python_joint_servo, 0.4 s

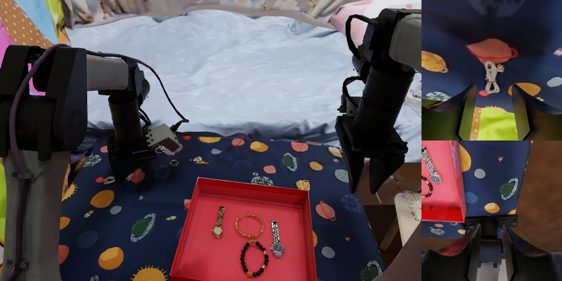R joints -8 87 80 -83 0 -2, 217 -264 161, -2 0 -100, -11 -99 0, 28. L joints -8 126 99 -65 0 67, 402 203 27, -2 0 -100, -97 -25 2, 46. Camera -160 2 549, 79 -2 -61, -2 -100 0
right.servo_j([-0.146, 1.524, 1.392, -1.453, 0.002, -0.040])
right.gripper.move(0.028)
left.servo_j([-0.146, 2.200, 1.734, -1.127, 0.007, 1.170])
left.gripper.move(0.046)

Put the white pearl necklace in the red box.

right.gripper.move(0.029)
left.servo_j([-0.143, 2.206, 1.702, -1.069, 0.006, 1.156])
left.gripper.move(0.045)
